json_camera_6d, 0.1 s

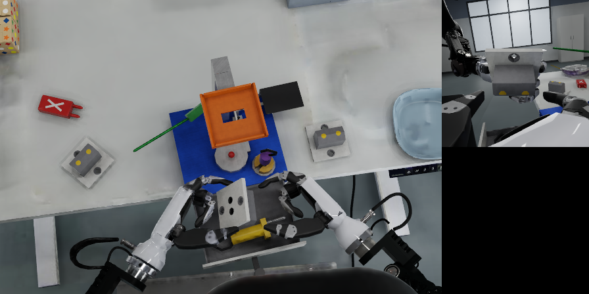R 75 97 1060, -98 2 -20, -10 -91 39, 64, tips -14 103 193, -14 190 200, -26 128 150, -48 134 144, -69 139 137. L 17 95 1042, 91 -25 -34, -10 -91 40, 71, tips 57 111 194, 58 201 201, 60 136 146, 80 139 136, 101 145 128. Camera 1181, 0 -29 -96
{"right": {"position": [0.075, 0.097, 1.060], "rotation": [0.175, -0.403, -0.898, -0.097, -0.915, 0.392], "gripper": 0.064, "thumb": [-0.014, 0.103, 0.193], "index": [-0.014, 0.190, 0.200], "middle": [-0.026, 0.128, 0.150], "ring": [-0.048, 0.134, 0.144], "little": [-0.069, 0.139, 0.137]}, "left": {"position": [0.017, 0.095, 1.042], "rotation": [0.409, 0.326, 0.852, -0.099, -0.913, 0.397], "gripper": 0.071, "thumb": [0.057, 0.111, 0.194], "index": [0.058, 0.201, 0.201], "middle": [0.060, 0.136, 0.146], "ring": [0.080, 0.139, 0.136], "little": [0.101, 0.145, 0.128]}}

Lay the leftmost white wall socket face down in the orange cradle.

{"right": {"position": [0.072, 0.100, 1.061], "rotation": [0.187, -0.408, -0.893, -0.094, -0.913, 0.397], "gripper": 0.069, "thumb": [-0.014, 0.104, 0.193], "index": [-0.014, 0.189, 0.200], "middle": [-0.026, 0.128, 0.150], "ring": [-0.048, 0.134, 0.144], "little": [-0.069, 0.139, 0.137]}, "left": {"position": [0.016, 0.095, 1.042], "rotation": [0.409, 0.327, 0.852, -0.098, -0.912, 0.397], "gripper": 0.054, "thumb": [0.057, 0.110, 0.194], "index": [0.058, 0.201, 0.201], "middle": [0.060, 0.136, 0.146], "ring": [0.080, 0.139, 0.136], "little": [0.101, 0.145, 0.128]}}
